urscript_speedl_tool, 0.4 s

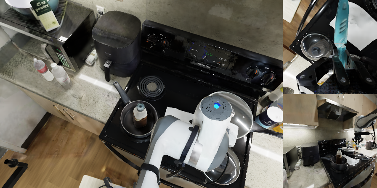R 231 723 170, 17 98 1, -36 6 93, 18. Camera 979, 0 89 46, 100 0 0

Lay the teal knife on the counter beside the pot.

speedl(in_tool([0.092, 0.106, -0.049, -0.03, 0.00, -0.26]), a=5)
rq_move(254)
